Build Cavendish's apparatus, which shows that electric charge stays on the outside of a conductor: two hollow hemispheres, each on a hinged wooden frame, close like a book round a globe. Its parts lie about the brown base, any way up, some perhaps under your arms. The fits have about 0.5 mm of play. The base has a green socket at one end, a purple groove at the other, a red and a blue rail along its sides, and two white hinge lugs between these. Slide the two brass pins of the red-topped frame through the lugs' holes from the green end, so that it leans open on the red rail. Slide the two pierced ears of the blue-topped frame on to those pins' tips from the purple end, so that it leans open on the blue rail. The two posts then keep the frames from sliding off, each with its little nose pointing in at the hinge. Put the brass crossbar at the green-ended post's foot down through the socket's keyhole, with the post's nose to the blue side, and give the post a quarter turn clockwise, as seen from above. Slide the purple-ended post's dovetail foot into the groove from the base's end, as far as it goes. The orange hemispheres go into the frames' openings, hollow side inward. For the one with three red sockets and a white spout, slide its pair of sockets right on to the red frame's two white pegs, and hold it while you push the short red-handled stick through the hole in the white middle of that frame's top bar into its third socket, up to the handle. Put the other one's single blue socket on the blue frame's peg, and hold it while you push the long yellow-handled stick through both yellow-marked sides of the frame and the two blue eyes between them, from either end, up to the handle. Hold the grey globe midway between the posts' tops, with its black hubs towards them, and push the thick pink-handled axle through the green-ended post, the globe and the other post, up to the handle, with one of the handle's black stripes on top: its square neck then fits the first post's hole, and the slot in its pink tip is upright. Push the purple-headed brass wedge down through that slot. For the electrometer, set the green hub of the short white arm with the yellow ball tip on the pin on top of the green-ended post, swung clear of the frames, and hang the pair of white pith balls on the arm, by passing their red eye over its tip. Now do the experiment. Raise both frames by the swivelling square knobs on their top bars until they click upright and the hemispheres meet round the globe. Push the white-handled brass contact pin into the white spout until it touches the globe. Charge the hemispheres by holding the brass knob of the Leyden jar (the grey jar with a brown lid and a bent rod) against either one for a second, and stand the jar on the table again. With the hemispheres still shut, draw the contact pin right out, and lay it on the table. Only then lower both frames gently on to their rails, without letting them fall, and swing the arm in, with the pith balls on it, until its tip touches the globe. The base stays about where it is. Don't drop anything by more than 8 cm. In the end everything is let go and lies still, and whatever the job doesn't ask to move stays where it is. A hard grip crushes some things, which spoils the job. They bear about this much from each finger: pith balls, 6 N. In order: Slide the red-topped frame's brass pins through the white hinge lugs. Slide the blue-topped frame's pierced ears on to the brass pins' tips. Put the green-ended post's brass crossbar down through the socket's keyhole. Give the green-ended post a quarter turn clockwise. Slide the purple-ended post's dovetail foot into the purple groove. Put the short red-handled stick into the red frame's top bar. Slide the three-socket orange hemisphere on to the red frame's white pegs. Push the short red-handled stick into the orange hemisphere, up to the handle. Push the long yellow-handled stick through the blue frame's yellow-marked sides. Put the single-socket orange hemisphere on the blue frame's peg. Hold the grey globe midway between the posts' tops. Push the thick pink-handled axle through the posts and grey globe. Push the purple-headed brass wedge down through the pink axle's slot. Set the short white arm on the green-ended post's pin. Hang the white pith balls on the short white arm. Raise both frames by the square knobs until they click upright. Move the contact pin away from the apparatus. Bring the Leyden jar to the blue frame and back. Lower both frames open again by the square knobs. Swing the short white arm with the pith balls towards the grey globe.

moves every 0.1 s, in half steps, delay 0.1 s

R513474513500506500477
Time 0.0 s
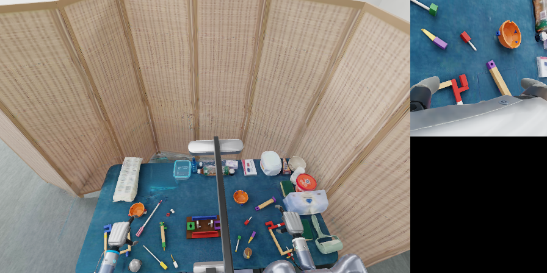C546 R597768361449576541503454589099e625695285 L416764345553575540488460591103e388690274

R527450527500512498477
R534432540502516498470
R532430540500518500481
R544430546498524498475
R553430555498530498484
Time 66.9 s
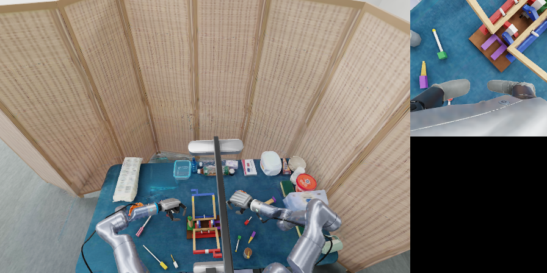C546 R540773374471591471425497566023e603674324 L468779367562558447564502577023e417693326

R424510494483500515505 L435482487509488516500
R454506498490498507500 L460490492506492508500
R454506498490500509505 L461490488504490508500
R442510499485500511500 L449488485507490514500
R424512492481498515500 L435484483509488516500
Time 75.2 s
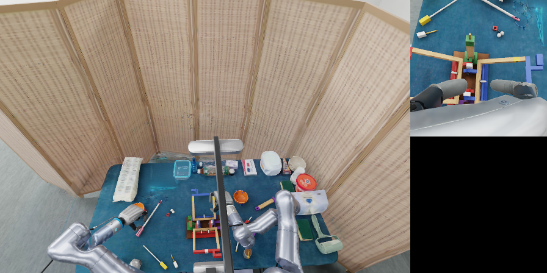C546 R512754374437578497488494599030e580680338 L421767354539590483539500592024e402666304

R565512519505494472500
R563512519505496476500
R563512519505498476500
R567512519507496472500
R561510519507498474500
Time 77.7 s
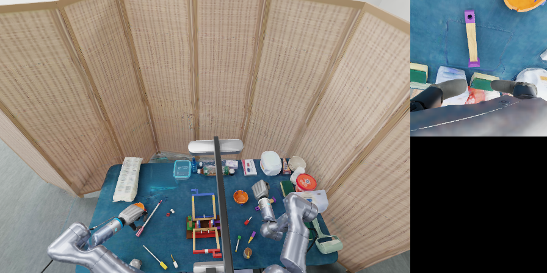C546 R588771399543588522461496592031e591684334 L421767354539590483539500592024e402666304

R554556511505496478500
R532536506503498486500
R522542503501498490500
R522556507503498490500
R526570501501500490500
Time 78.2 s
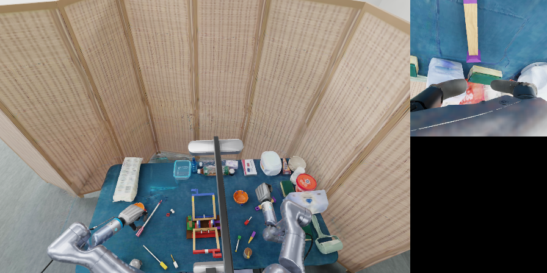C546 R596782401551582525459498591031e591696334 L421767354539590483539500592024e402666304

R516548501500500494500
R512538503500498494500
R514536503502498494500
R512540499
R510530499500500496500
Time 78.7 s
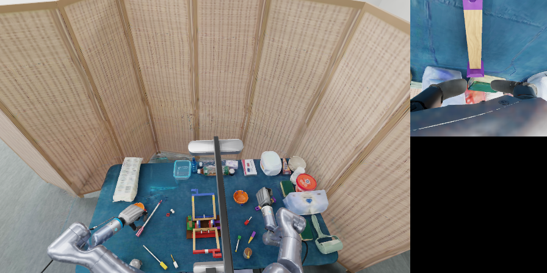C546 R599793402555579526458498591031e589708332 L421767354539590483539500592024e402666304

R508522500
R506520498
R506518498500500498500
R506516498
R506516498498498496500
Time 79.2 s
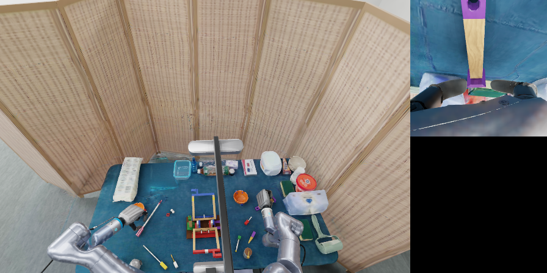C546 R600797402556578527458499591031e589713331 L421767354539590483539500592024e402666304

R506516500
R504512498
R502506498
hold
hold
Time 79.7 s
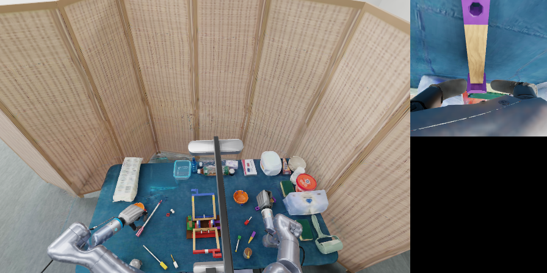C546 R601799402557578527458500591031e588716329 L421767354539590483539500592024e402666304

hold
R514518505
R526536509
R524534507
R514524505
R508508502502500500466
R504504498500500500466
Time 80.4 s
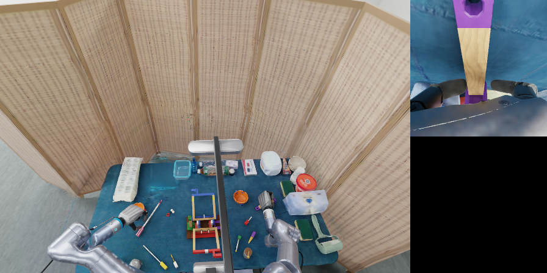C546 R605805404557578527458500591019e588721327 L421767354539590483539500592024e402666304

R500500500500500500484
R500500500500500498484
R500500500500500498484
R500478500
R500456500
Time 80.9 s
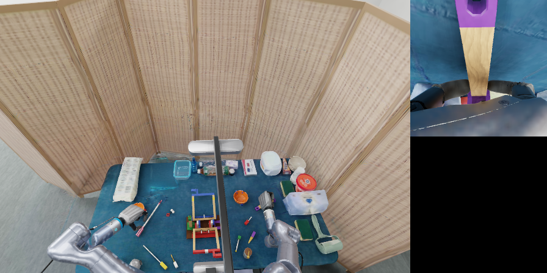C546 R605804403557578526458501591019e588720327 L421767354539590483539500592024e402666304

R502438506
R502436506
R500462504
R500484504
hold
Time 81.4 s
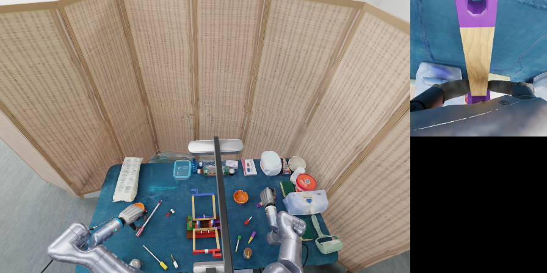C546 R605794403557577527458500591019e591709331 L421767354539590483539500592024e402666304

hold
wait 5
R481500489497502516490
R459500478492506530490
R449498475490506534490
R447496477492506536490
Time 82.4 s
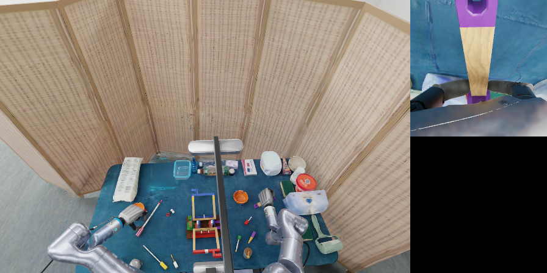C546 R599794400544587522461497592019e592706332 L421767354539590483539500592024e402666304

R451498475492506536490
R449500475490504534490
R449500475490504534490
R447500475490504536490
R449500473492506536490
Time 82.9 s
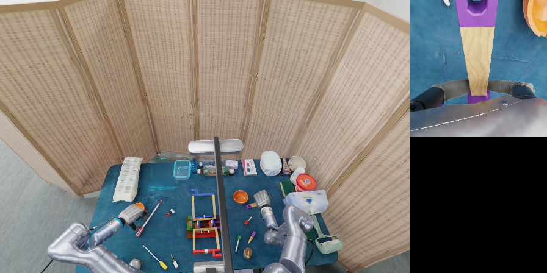C546 R585793394515598513467493594019e595699331 L421767354539590483539500592024e402666304

R451502472490506534490
R449502471490506534490
R451500473490506534490
R451502473490506536490
R451502473492504536490
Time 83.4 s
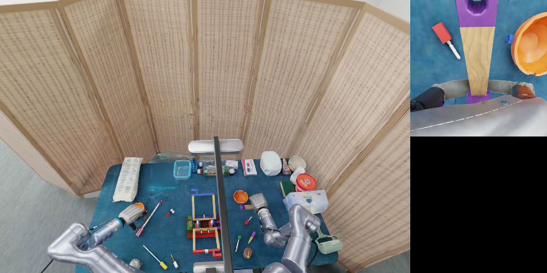C546 R571793387481598504476491597019e599696329 L421767354539590483539500592024e402666304

R451502472492504534490
R451502472490506534490
R449500473490506534490
R449500473490506534490
R449502471490504536490
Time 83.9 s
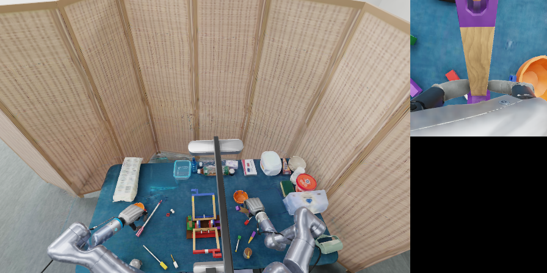C546 R558793380452588499484492598019e603699325 L421767354539590483539500592024e402666304

R449504469490504536490e519524477
R451504470490504534490
R449502473490506536490
R447504473492506534490
R449504471492506534490
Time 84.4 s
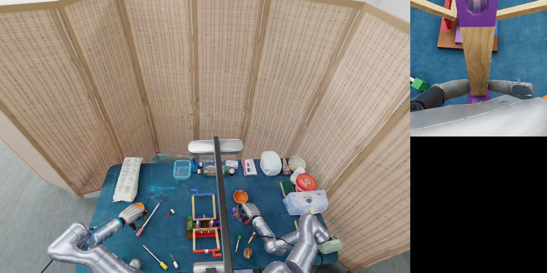C546 R547793374429570496490496599019e606704321 L421767354539590483539500592024e402666304

R449508471492504534490
R457510478493504528490
R469510482495502518490
R478516491497502510490
R484520493498502508490
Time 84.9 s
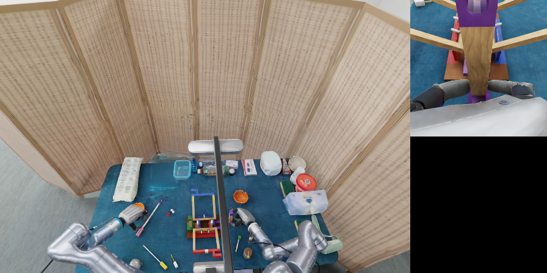C546 R537796370416554496494499600019e606712318 L421767354539590483539500592024e402666304

R486520493498500506490
R488518495498500504490
R490516495
R490514494498500504490
R492512496
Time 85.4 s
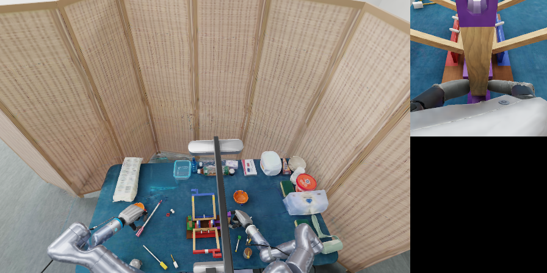C546 R534799369414550495495500600019e604717317 L421767354539590483539500592024e402666304

R492514494500500504490
R492512494
R496508496
R500504498
hold
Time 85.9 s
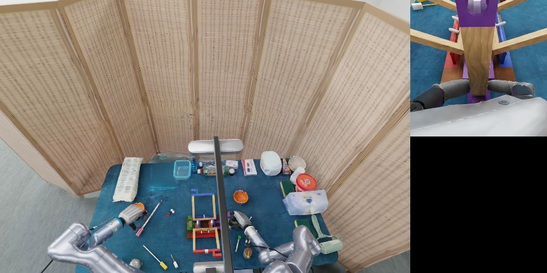C546 R533801369413549496495500600019e603719316 L421767354539590483539500592024e402666304

hold
R500502496
R500502496
R500502496
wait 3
R500502500
R502502502498502498490
R500504502
R494504504
R492504504
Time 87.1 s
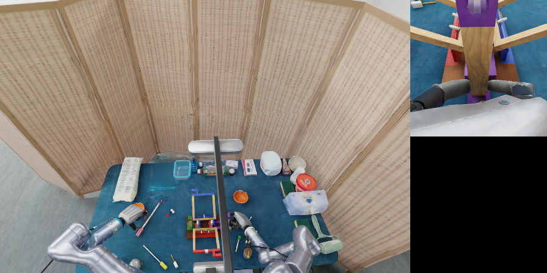C546 R533802368413549495496502600019e603720316 L421767354539590483539500592025e402666304

R492502504
R494500504
R494500502
R494500502
R494500502
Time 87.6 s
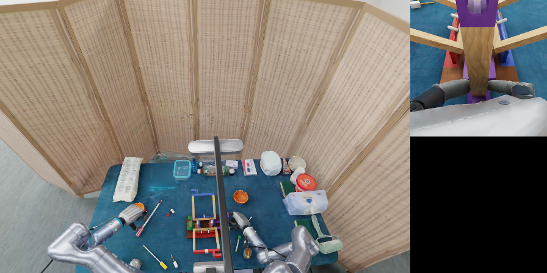C546 R532803368413549496496501600019e602721316 L421767354539590483539500592025e402666304

R492500502
R490500501
R488500499
R488500499
R492500500
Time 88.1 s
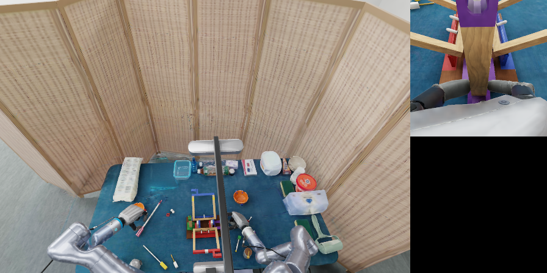C546 R530803368413550496496501600019e601721317 L421767354539590483539500592025e402666304

R494500500
hold
hold
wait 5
R496500500
R492500502
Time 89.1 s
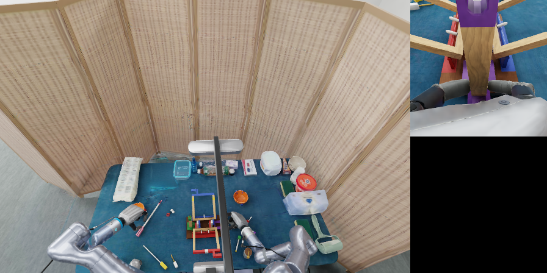C546 R528803368413550496496501600019e600722317 L421767354539590483539500592025e402666304

R490500499
R490500499
R490500499
R490500499
R490500499
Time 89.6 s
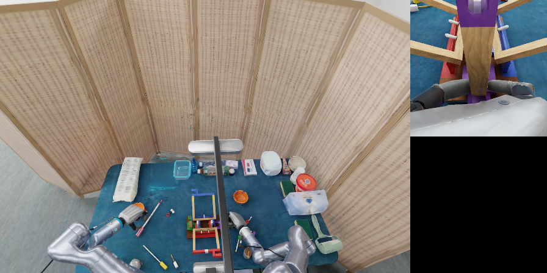C546 R526803368413550496496501600019e599723317 L421767354539590483539500592025e402666304

R490500499
R490500499
R490500499
R490500499
R490500501
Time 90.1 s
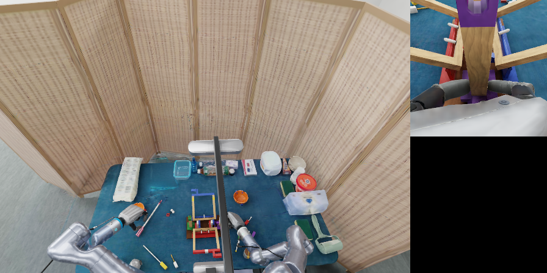C546 R523803368413550496496501600019e598724318 L421767354539590483539500592025e402666304

R490500499
R492500500
R494500500
R494500500
R496500502
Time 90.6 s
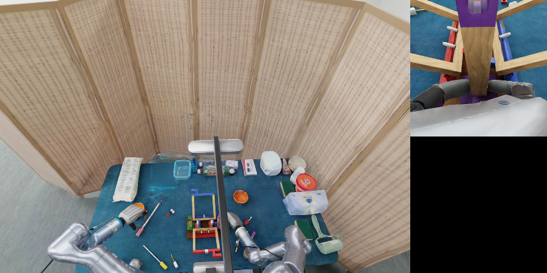C546 R521803368413550496496501600019e597724318 L421767354539590483539500592025e402666304

hold
hold
hold
R500500500502498500516
R500500500502498500516
R500500500500500500514
